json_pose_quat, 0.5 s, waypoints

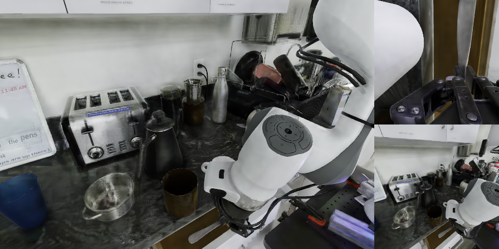R 256 402 -38, 29 -1 -96, -96 1 -29, 11. Camera 45 633 434, 75 -44 -49, -52 -85 -3
{"arm": {"position": [0.256, 0.402, -0.038], "rotation": [0.099, -0.695, 0.704, -0.107], "gripper": 0.011}}

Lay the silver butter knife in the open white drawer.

{"arm": {"position": [0.256, 0.416, -0.051], "rotation": [0.092, -0.699, 0.703, -0.094], "gripper": 0.000}}
